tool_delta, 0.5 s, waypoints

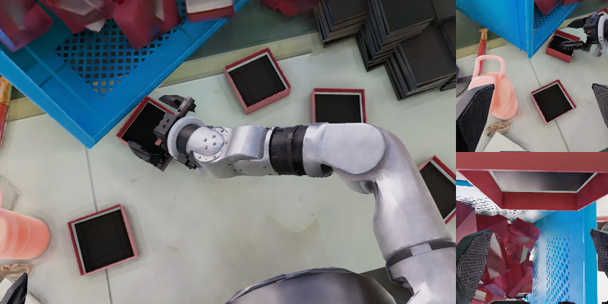R -127 647 228, -68 57 45, -54 2 -84, 82. L -252 449 -7, 11 58 81, 99 -1 -13, 82. Camera 714, 0 96 26, 100 0 0

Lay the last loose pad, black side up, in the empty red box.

R546385340513516514501 L500500500500500500500
